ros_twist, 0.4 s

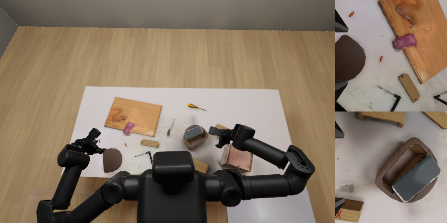R 303 -320 224, 11 18 -98, 96 -27 6, 85. L 237 456 295, 25 -23 -94, -67 -75 0, 71. Camera 6 3 1375, 40 2 -92, 1 -100 -2

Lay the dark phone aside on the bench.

right_twist: {linear: {x: 0.106, y: 0.185, z: -0.090}, angular: {x: -0.25, y: 0.06, z: 0.81}}
right_gripper: {position: 0.085}
left_twist: {linear: {x: 0.000, y: 0.000, z: 0.000}, angular: {x: 0.00, y: 0.00, z: 0.00}}
left_gripper: {position: 0.070}
